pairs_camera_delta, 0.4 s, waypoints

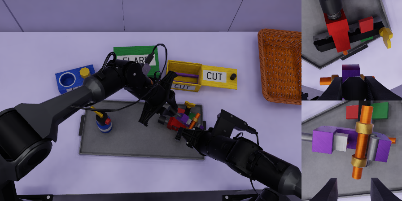R 118 103 749, -34 -7 94, 84 42 34, 33. L 57 25 763, 52 45 73, 52 -84 15, 22. Camera 855, 4 -39 -92

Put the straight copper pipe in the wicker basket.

R: position x=-2 y=-1 z=+3 rotation rx=-0.7 ry=-0.3 rz=+0.7 grip=+1 | L: rotation rx=-0.1 ry=+0.0 rz=+0.1 grip=-22
